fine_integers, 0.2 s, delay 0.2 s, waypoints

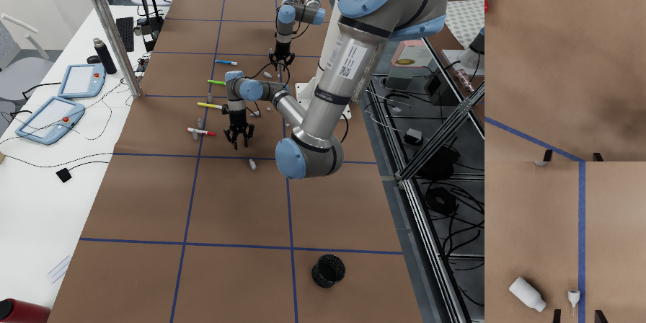R 216 -183 63, 0 0 -100, -100 3 0, 40. L 415 349 37, -11 47 -87, -90 -41 -11, 47. Camera 383 1114 1006, 2 -57 -82, -100 -3 0
21570,-18336,6336,21886,-22511,-18,4009,41550,34939,3690,-23239,14471,4958,4703

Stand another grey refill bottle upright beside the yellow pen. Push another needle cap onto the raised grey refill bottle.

21562,-18371,6391,21917,-22523,-51,3966,37173,40402,5490,-22102,14499,8094,4735
